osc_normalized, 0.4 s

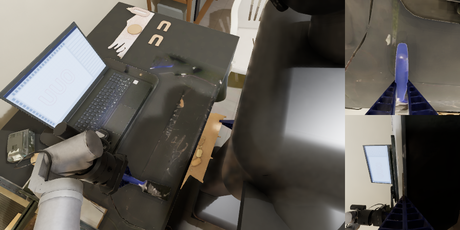R 49 -160 8, 99 -4 -12, -12 2 -99, 2. L 306 180 28, -22 -2 -97, 9 -100 1, 19. Camera 132 204 698, 15 -42 -90, -94 -35 0

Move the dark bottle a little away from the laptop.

[0.048, -0.067, 0.047, -0.009, -0.019, -0.018, 1.00, 0.004, -0.002, -0.019, 0.000, 0.000, 0.000, 1.00]
